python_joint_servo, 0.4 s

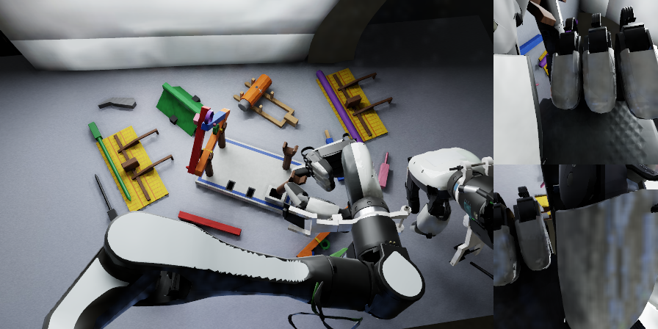R joints -42 -42 44 -74 -27 35, 345 -257 61, -24 30 -92, -94 16 29, 20, tips 23 96 79, 27 54 85, 23 74 8, 40 72 -2, 58 70 -13. L joints 25 -123 73 90 88 26, 403 -50 117, 24 51 -83, 92 -40 1, 12, tips 35 -90 67, 36 -56 74, 15 -76 6, 30 -74 -6, 46 -72 -18. Camera 166 40 744, 40 -2 -92, -6 -100 0
right.servo_j([-0.731, -0.727, 0.771, -1.286, -0.473, 0.616])
right.gripper.move(0.020)
right.move_thumb(0.023, 0.096, 0.079)
right.move_index(0.027, 0.054, 0.085)
right.move_middle(0.023, 0.074, 0.008)
right.move_ring(0.040, 0.072, -0.002)
right.move_little(0.058, 0.070, -0.013)
left.servo_j([0.429, -2.148, 1.268, 1.573, 1.534, 0.449])
left.gripper.move(0.012)
left.move_thumb(0.035, -0.090, 0.067)
left.move_index(0.036, -0.056, 0.074)
left.move_middle(0.015, -0.076, 0.006)
left.move_ring(0.030, -0.074, -0.006)
left.move_little(0.046, -0.072, -0.018)

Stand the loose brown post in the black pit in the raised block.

right.gripper.move(0.026)
left.servo_j([0.439, -2.147, 1.270, 1.576, 1.524, 0.449])
left.gripper.move(0.000)
